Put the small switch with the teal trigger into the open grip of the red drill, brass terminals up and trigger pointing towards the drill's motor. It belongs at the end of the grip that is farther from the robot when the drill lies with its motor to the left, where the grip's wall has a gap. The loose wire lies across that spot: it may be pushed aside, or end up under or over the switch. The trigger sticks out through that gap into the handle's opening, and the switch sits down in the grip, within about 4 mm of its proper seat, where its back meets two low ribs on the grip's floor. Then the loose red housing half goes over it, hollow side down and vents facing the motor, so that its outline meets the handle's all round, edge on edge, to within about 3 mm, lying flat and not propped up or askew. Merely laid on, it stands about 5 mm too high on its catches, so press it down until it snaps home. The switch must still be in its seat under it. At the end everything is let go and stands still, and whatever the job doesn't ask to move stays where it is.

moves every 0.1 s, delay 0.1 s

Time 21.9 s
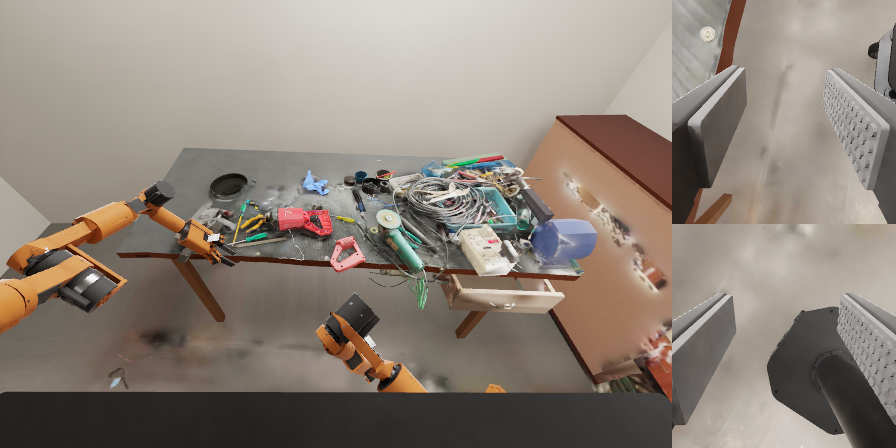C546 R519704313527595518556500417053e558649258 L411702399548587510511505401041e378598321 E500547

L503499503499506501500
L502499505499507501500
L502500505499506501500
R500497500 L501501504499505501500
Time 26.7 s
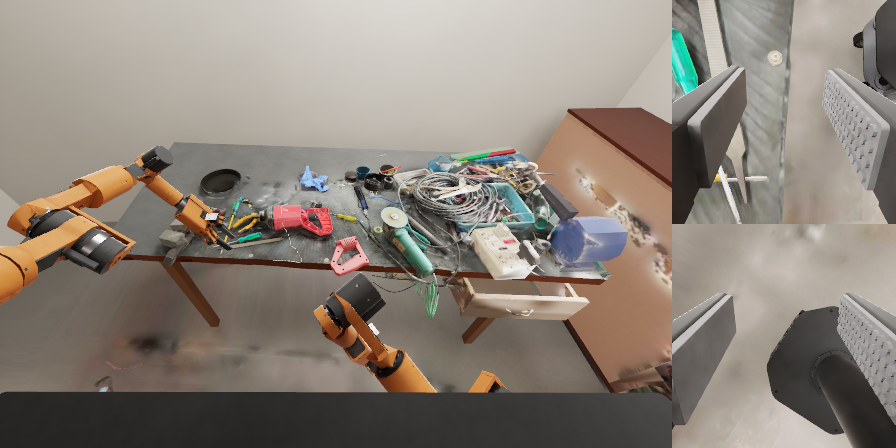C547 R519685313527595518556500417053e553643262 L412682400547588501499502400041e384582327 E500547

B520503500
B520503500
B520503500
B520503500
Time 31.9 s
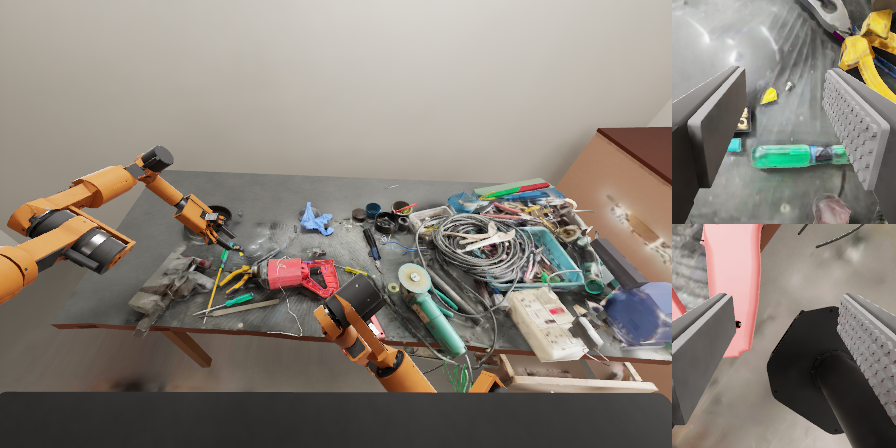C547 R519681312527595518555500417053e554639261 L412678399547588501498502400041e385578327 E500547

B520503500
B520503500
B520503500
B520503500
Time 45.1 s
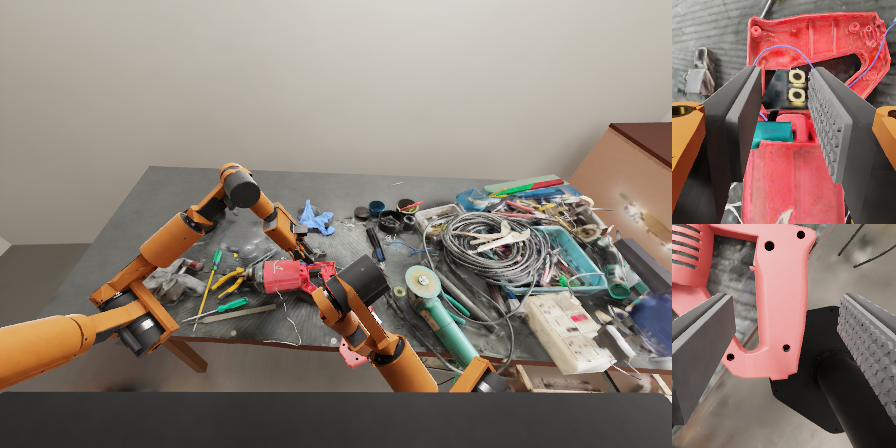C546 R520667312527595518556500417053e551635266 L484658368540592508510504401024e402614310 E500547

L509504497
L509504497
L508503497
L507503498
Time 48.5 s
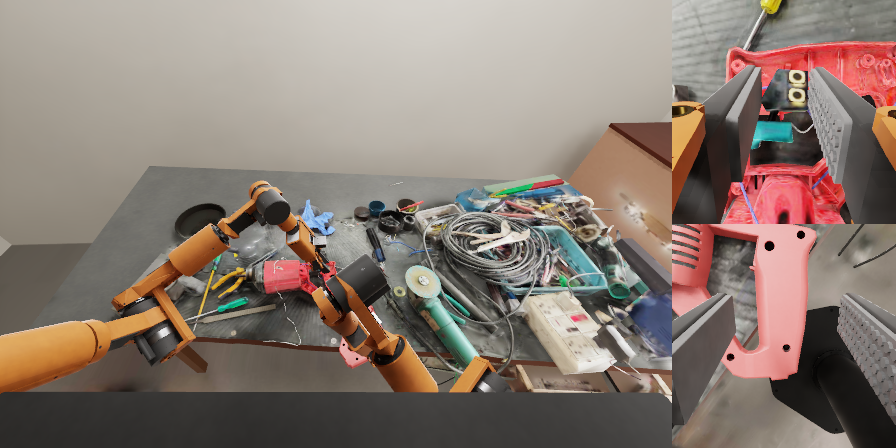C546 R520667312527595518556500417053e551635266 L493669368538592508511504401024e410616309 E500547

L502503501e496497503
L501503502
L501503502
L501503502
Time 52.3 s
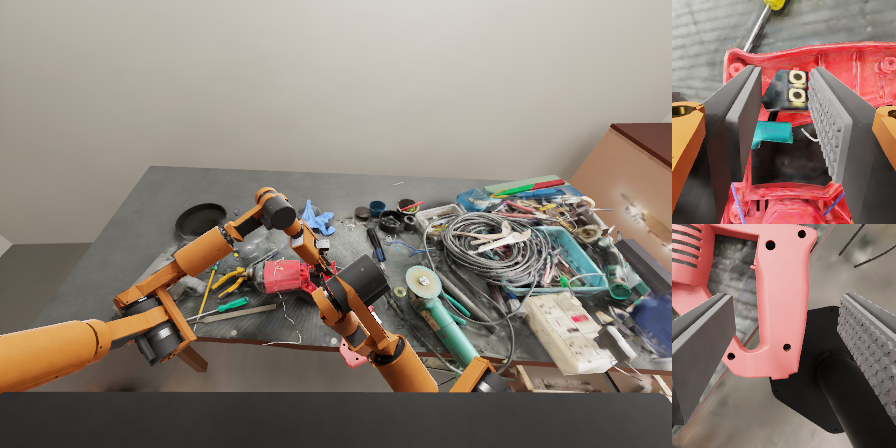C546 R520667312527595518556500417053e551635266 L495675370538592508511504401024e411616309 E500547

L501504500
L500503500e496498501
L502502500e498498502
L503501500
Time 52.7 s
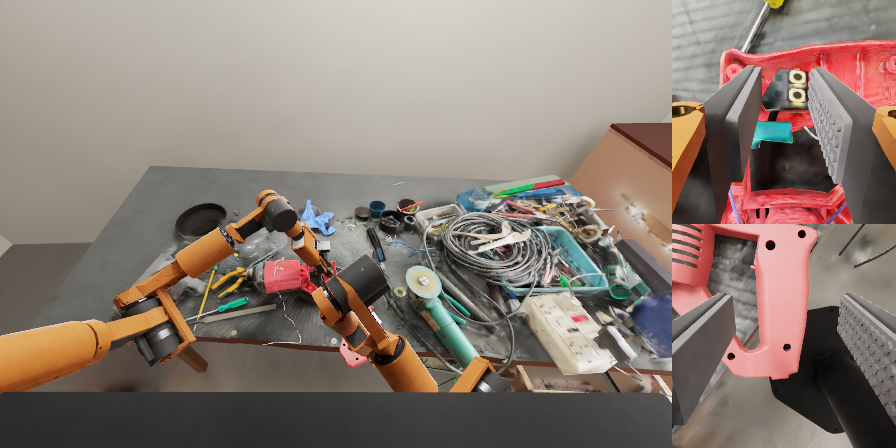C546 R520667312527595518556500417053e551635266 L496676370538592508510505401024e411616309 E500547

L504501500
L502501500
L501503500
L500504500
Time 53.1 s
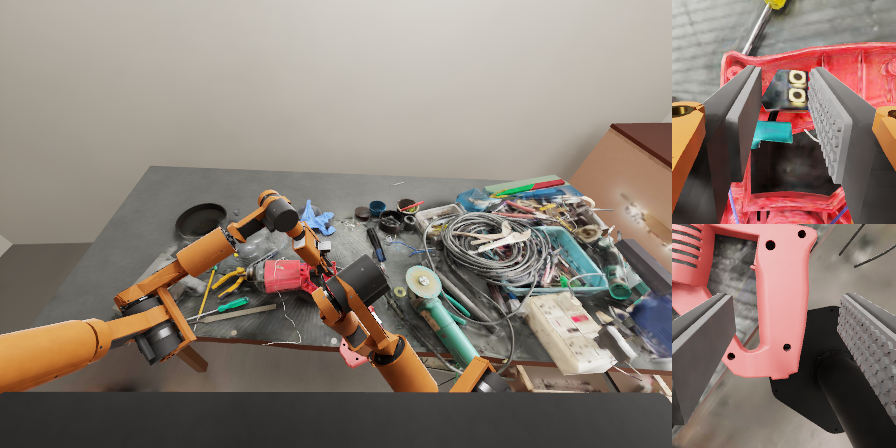C546 R520667312527595518556500417053e551635266 L496677370538592508510505401024e411615309 E500547

L500503500
hold
hold
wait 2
L500501500500500500514
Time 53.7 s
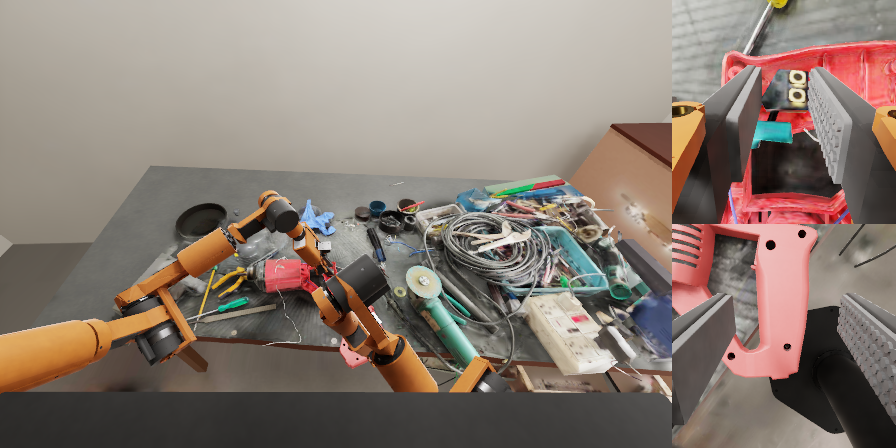C546 R520667312527595518556500417053e551635266 L496677370538592509510505401024e411615309 E500547

L500501500500500500510
L500501499500500500507
hold
hold
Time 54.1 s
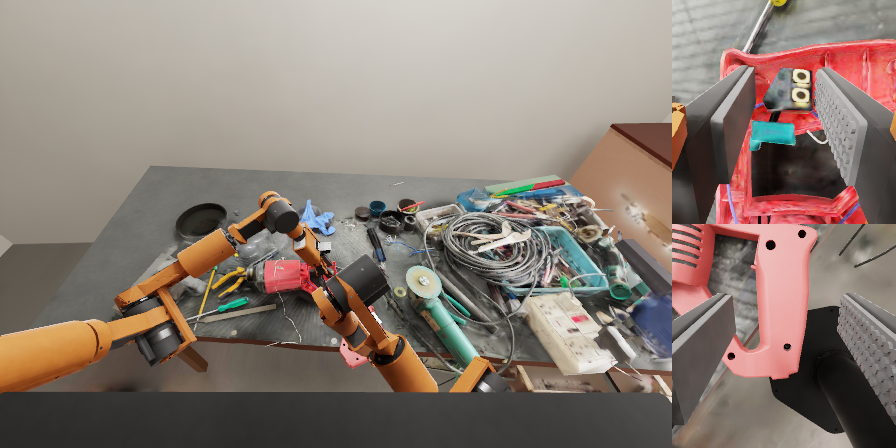C546 R520667312527595518556500417053e551635266 L496678370538592509510505401031e411615309 E500547

hold
L500496500
L500492500
L499483498500498497540
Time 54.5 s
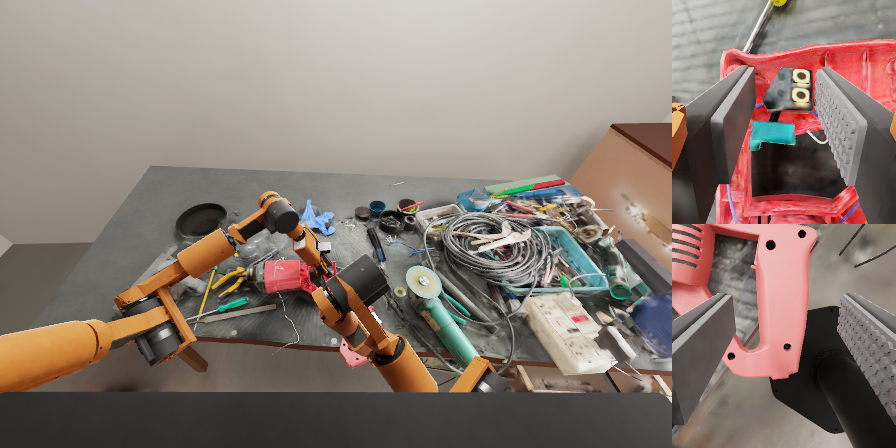C546 R520667312527595518556500417053e551635266 L496677370538592508510505401032e410616308 E500547

L498475497501496495540
L492471494503492492529
L490469491504490489511
L485472487504489487500
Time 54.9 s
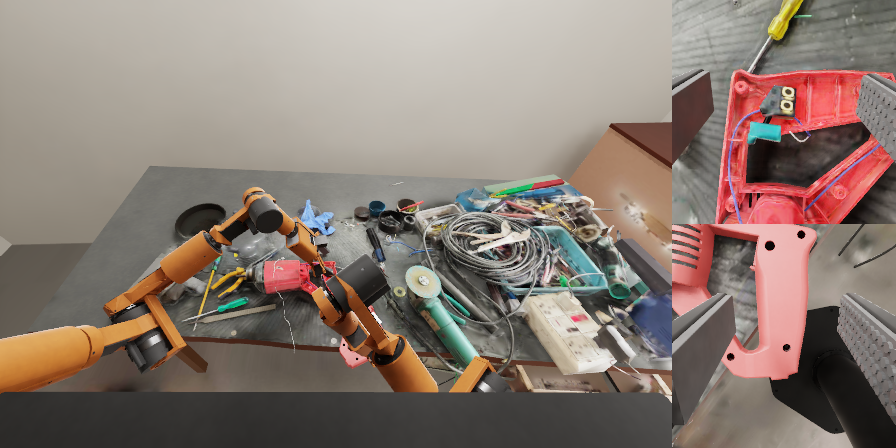C546 R520667312527595518556500417053e551635266 L496666368547587515519506402071e405619305 E500547

L483473485504488487500
L481476483504488487500
L481476482504489487500
L480476482504489487500
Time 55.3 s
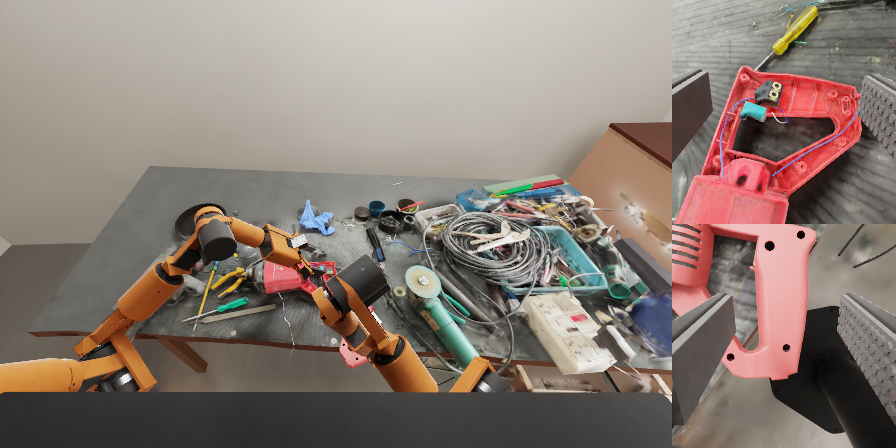C546 R520667312527595518556500417053e551634266 L489654361559576528537506407071e391628292 E500547

L481475482504488486500
L482477483503488487500
L477481486504493489500
L483486489504496495500e452440495
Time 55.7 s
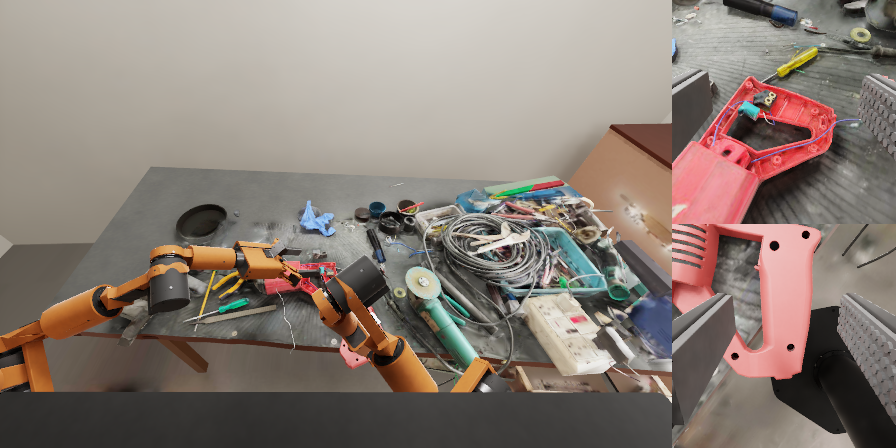C546 R520667312527595519556501417053e552633265 L482643355568559545555499417071e360616288 E500547

L489492492503497499500
R500503499 L495490493502496497500
R501506499 L497494495501498498500
R500508499 L499498498
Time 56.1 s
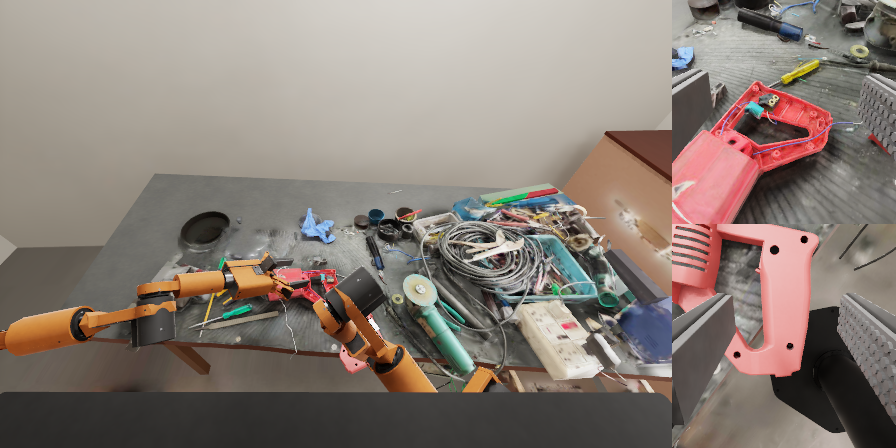C546 R524677309527595518556500417053e557639259 L483652348567556548558500419071e355615281 E500547

R500510500
R500509500
R500506500
R500503500
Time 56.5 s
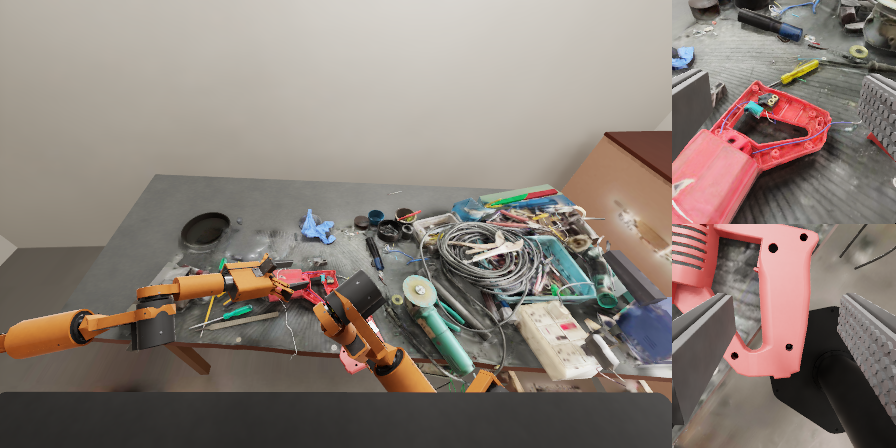C547 R518679315527595519556501417053e552639264 L476653354567556549559500419071e349615286 E500547

hold
hold
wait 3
R500505500
R500510500
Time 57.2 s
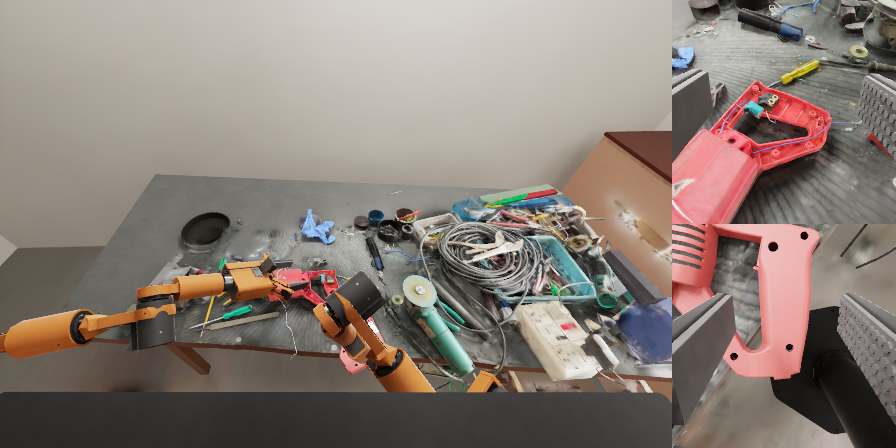C547 R518680315527595519556501417053e553639264 L476653354567556549559500419071e349615286 E500547

R500513500500501500500
R500513501e508501506
R500512501e509501509
R500510502
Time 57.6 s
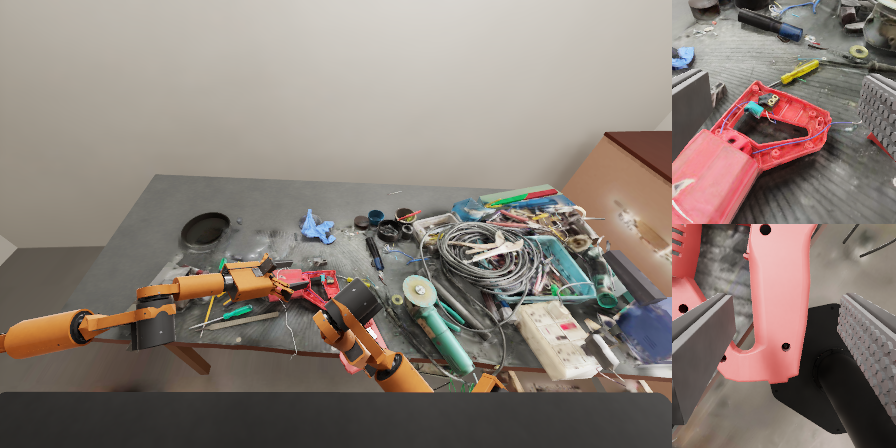C547 R518686314527595518556500417053e555640263 L476653354567556549559500419071e349615286 E500547

R500507500
R500507500
R500508500e506500507
R500507500e507500509
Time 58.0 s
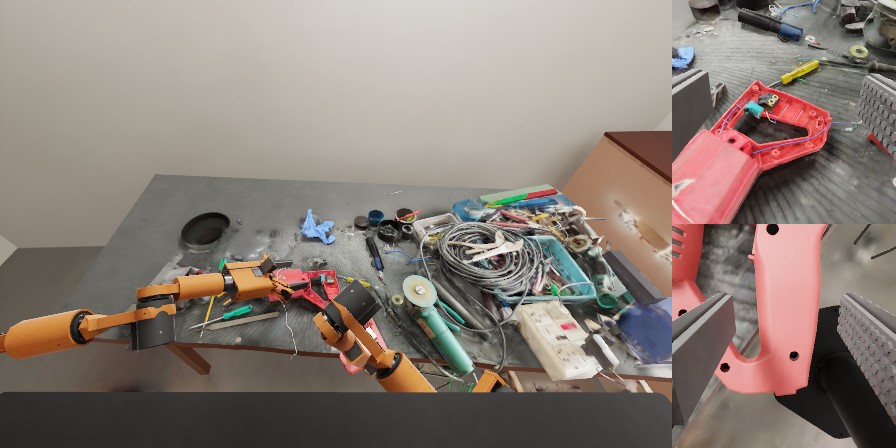C547 R517690314526595518556500417053e557641265 L476653354567556549559500419071e349615286 E500547

R501506501
R500506501
R500505500
R500503500
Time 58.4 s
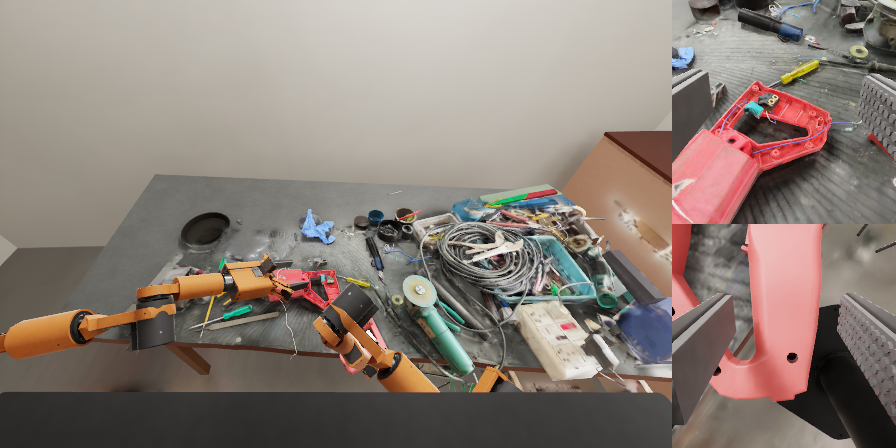C547 R518692315527595519556501417053e559641266 L476653354567556549559500419071e349615286 E500547

R500503500e504499509
R500504500e505499510
R501504501
R500505501
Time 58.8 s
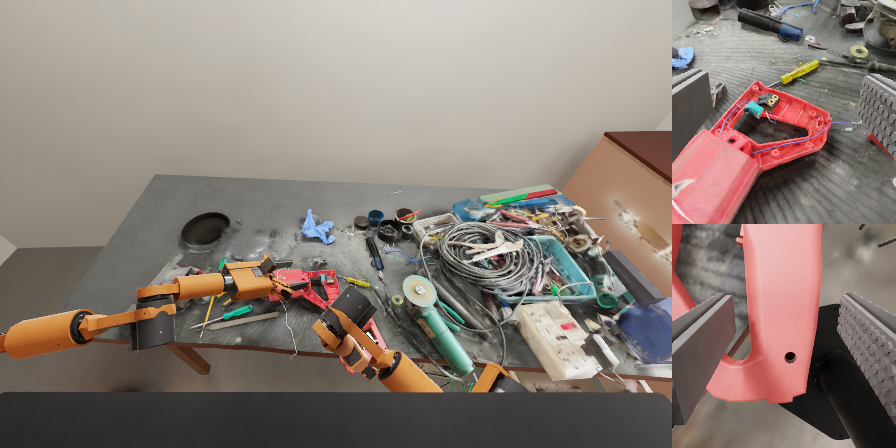C547 R517694314527595518556500417053e560641267 L476653354567556549559500419071e349615286 E500547

R500505500
R500504500
R500503500e504498507
R500503500e504498509
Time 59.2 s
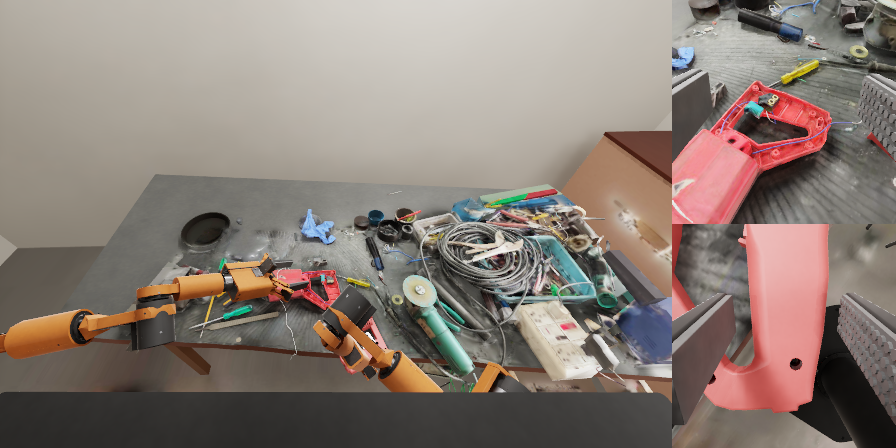C547 R517696314527595518556500417053e561641268 L476653354567556549559500419071e349615286 E500547

R501504501
R501504501
R500503500
hold
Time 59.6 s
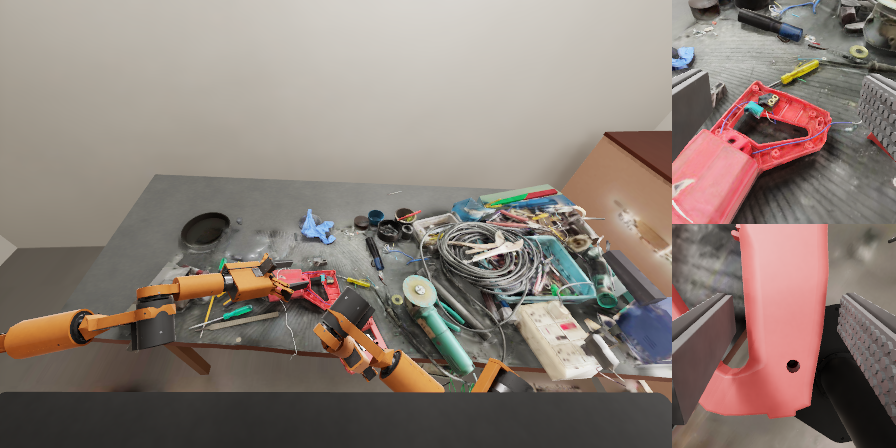C547 R518697315527595518556500417053e562641269 L476653354567556549559500419071e349615286 E500547

hold
hold
hold
R500498501
R500497502
R500498501
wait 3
R500500500500501499469
R500499500500501499469
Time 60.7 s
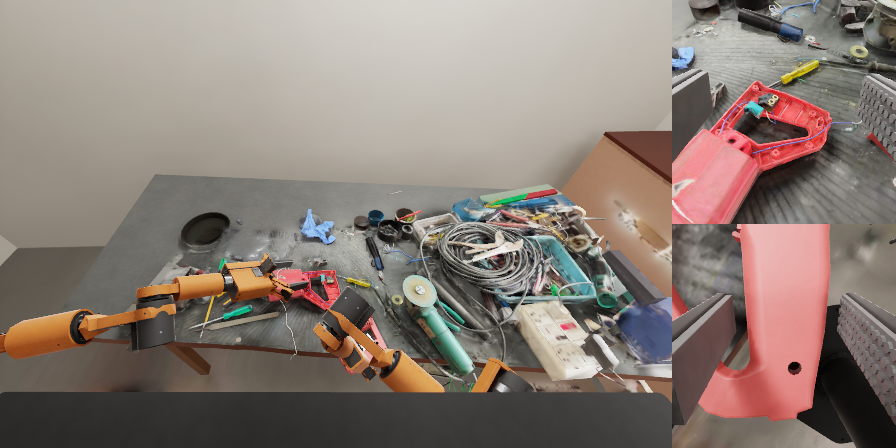C547 R518697315527595518555500417049e562641269 L476653354567556549559500419071e349615286 E500547

R500499500500500500477
R500500500500500500482
R501500500500500500482
R500499500500500500482
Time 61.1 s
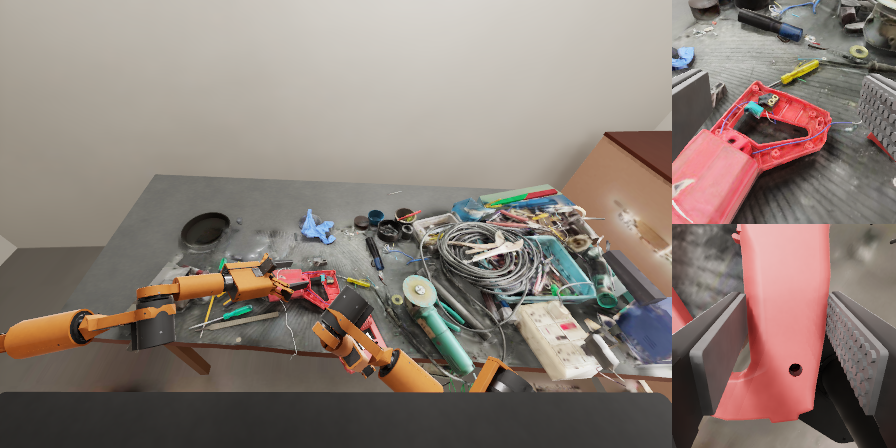C547 R517697315527594518555501417040e562641270 L476653354567556549559500419071e349615286 E500547

R500494500
R500490500
R500480500500496500490
R500472501500493500490
R499471503501488500490
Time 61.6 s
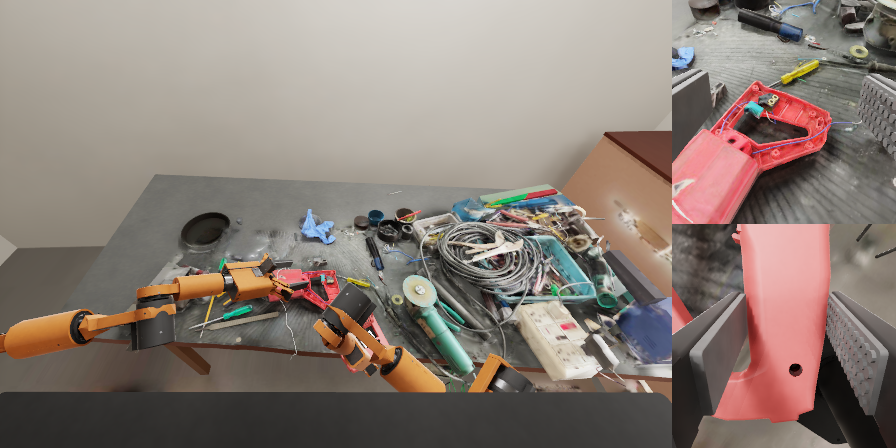C547 R519690315527594519559500419040e562640272 L476653354567556549559500419071e349615286 E500547

R498473505501484500490
R498482509501486500490e509494520
R498491513501489500490e509494520
R497494514500490500490
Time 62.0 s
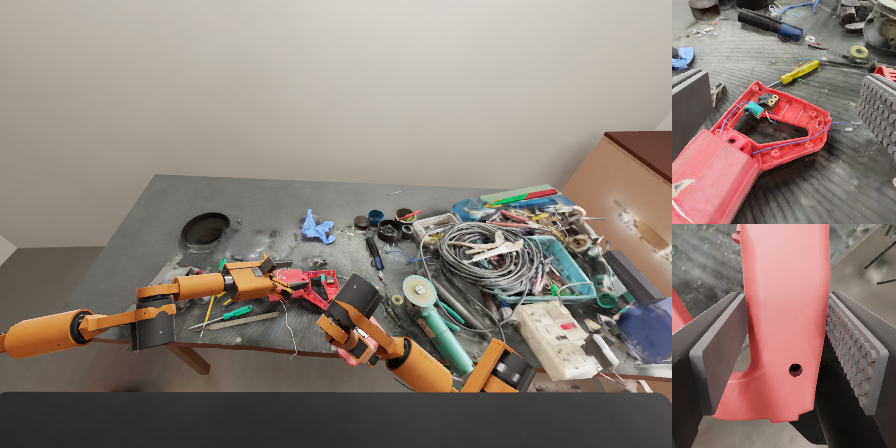C547 R516681318522594525574501433040e564638278 L476653354567556549559500419071e349615286 E500547

R497495511500491500490
R497496512501492500490
R496498513501492500490
R496499514501492500490
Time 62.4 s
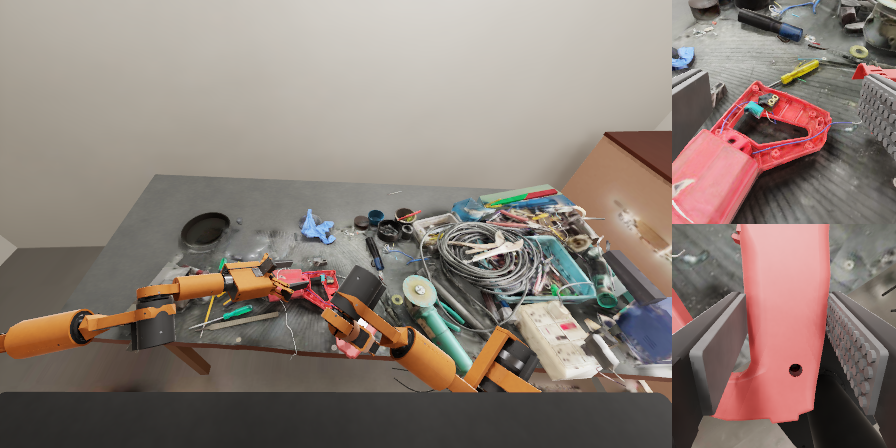C547 R515680323518594528582501442040e566637282 L476653354567556549559500419071e349615286 E500547

R497499514500492500490
R497499512500494500490
R497498512501494500490
R496498513501492500490e507494513
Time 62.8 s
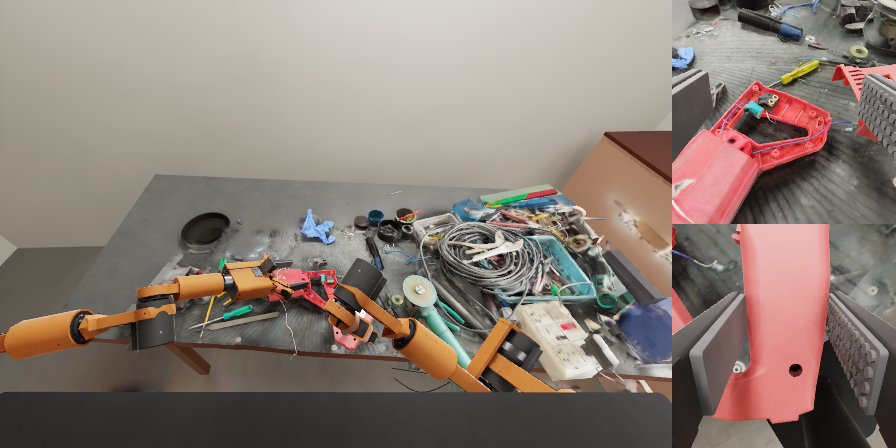C547 R513680328515594531587502451040e568635286 L476653354567556549559500419071e349615286 E500547

R496498514500492500490e507493514
R497498515500492499490
R497499511501493500490
R497499511501493500490
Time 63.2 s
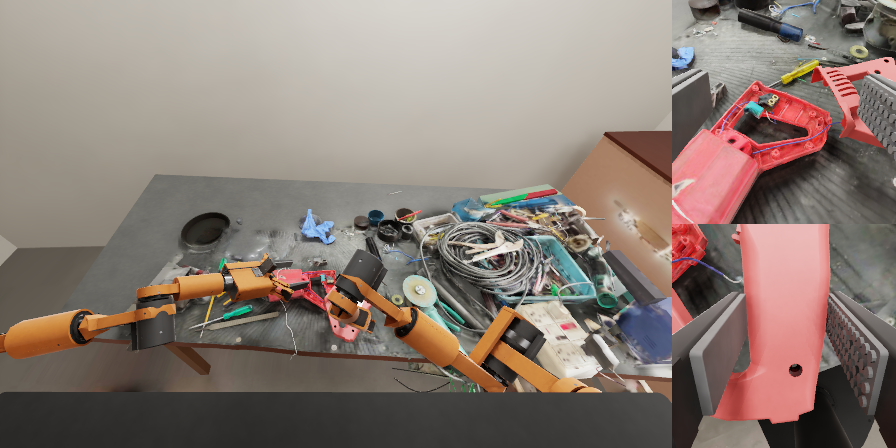C547 R512679334512594533592502462040e570633291 L476653354567556549559500419071e349615286 E500547

R497499513500493500490
R496498514500492500490
R496498514501492500490
R497499512501494500490
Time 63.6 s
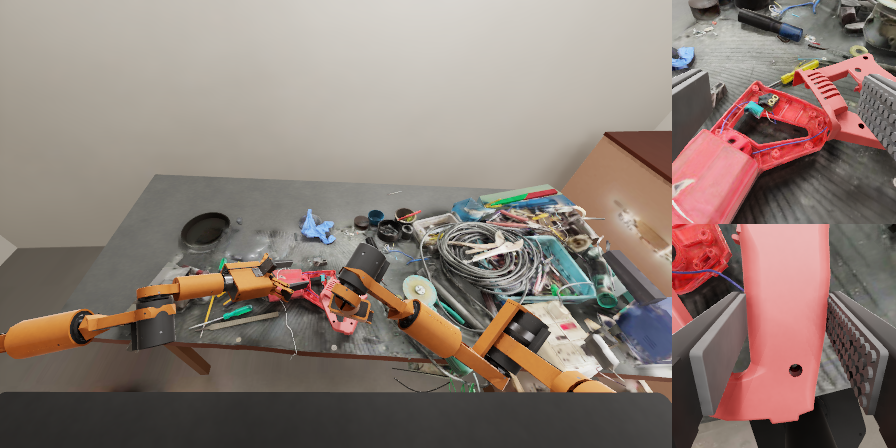C547 R510679339508594534596502473040e572631294 L476653354567556549559500419071e349615286 E500547

R497499511500493500490
R497499513500492500490
R497499514500492500490
R496498514500492500490
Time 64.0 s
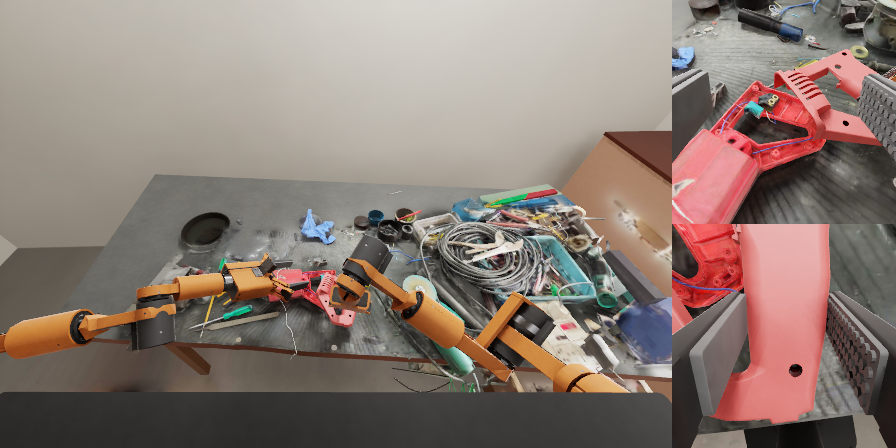C547 R508679344504593535599502484040e574630297 L476653354567556549559500419071e349615286 E500547

R497498511501494500490
R497499511501494500490
R496499513500492500490
R496498514500492500490
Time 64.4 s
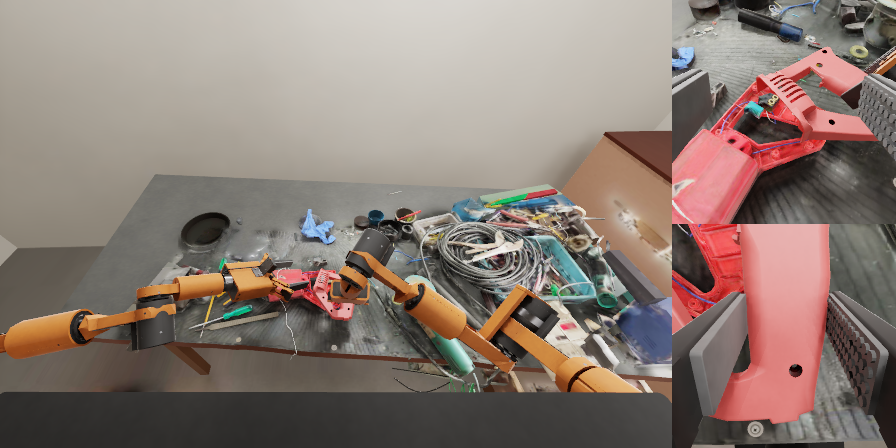C547 R506678350500593536600502497040e576628300 L476653354567556549559500419071e349615286 E500547

R497498514501492500490e502499501
R498499511501494500490e501501499
R497499511500494500490
R496499512500492500490
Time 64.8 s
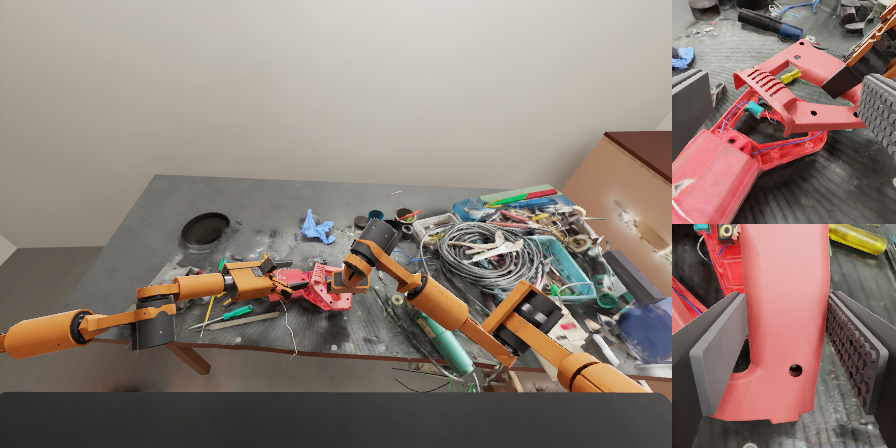C547 R505678355496593536600502507040e577626302 L476653354567556549559500419071e349615286 E500547

R497498513500493500490
R497498512500494500490
R497498510501494500490e500500499
R498499507501496500490e499503496
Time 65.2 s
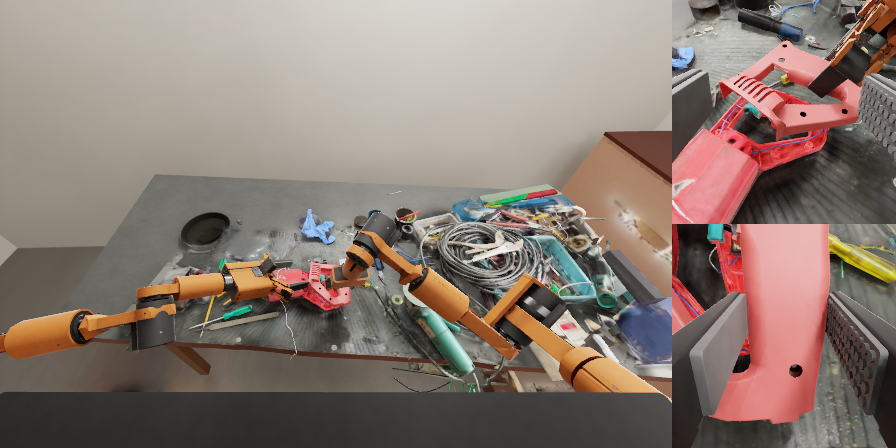C547 R504677360492593537598501518040e578625303 L476653354567556549559500419071e349615286 E500547

R498501506500497501490
R497502506500495500490
R497501506500496500490
R498501506500497500490
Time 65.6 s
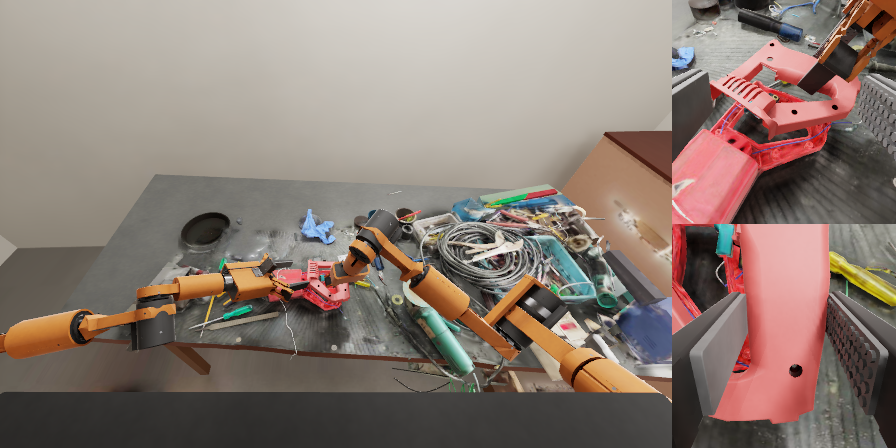C547 R502678362490593536597502523040e578625303 L476653354567556549559500419071e349615286 E500547

R497501506500496500490
R498501505500497500490e497503496
R499500504500498500490e496504494
R498502501
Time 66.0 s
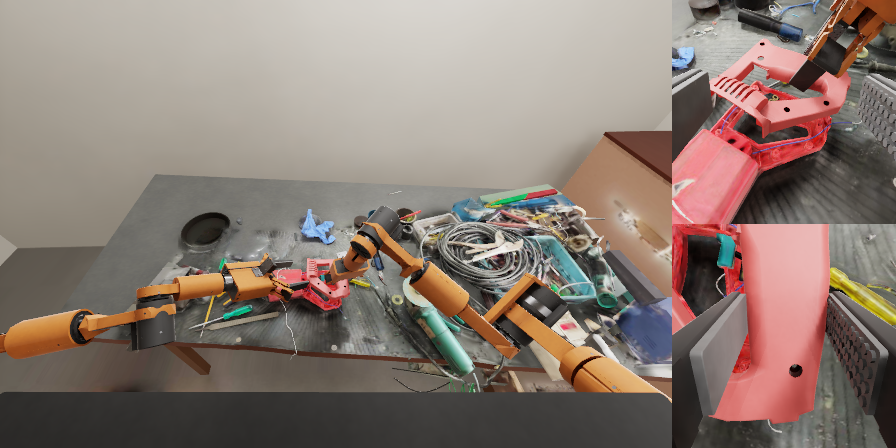C547 R503678366489592536596501527040e578625303 L476653354567556549559500419071e349615286 E500547

R498503500
R498503500
R498504500500499500490
R497504500
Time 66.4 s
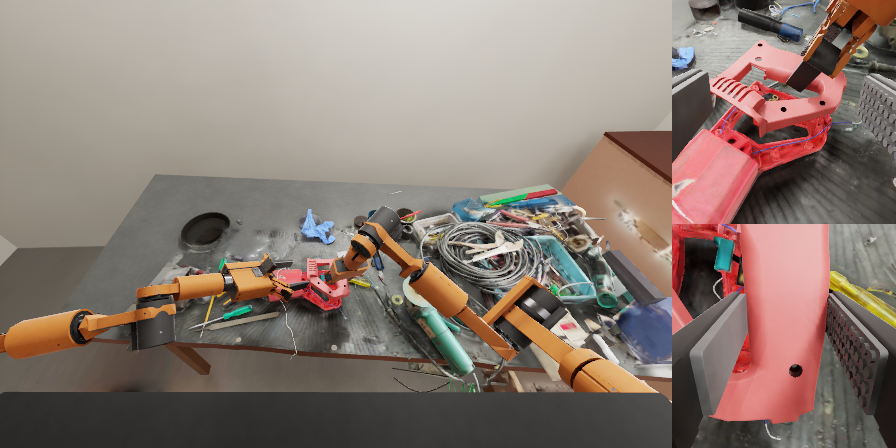C547 R502679366488593536596501527040e577625303 L476653354567556549559500419071e349615286 E500547

R497504500
R498502500
R499502500e498504494
R499503500e497505493
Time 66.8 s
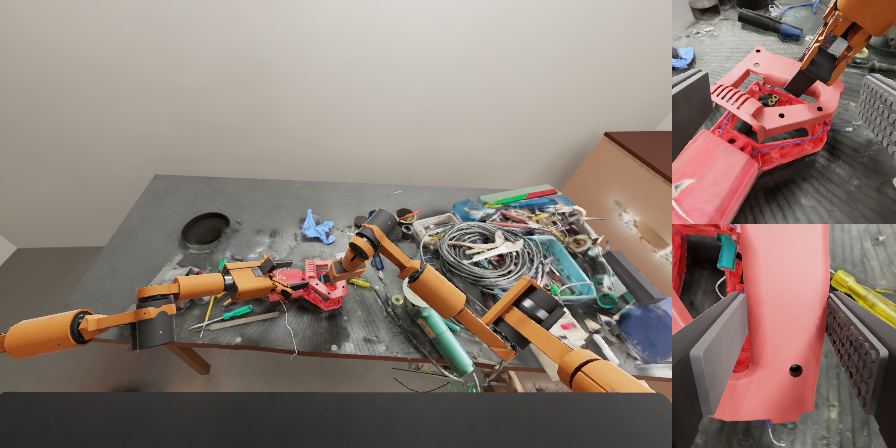C547 R501681366489593536596501528040e576626302 L476653354567556549559500419071e349615286 E500547

R498504499
R499502499
hold
hold
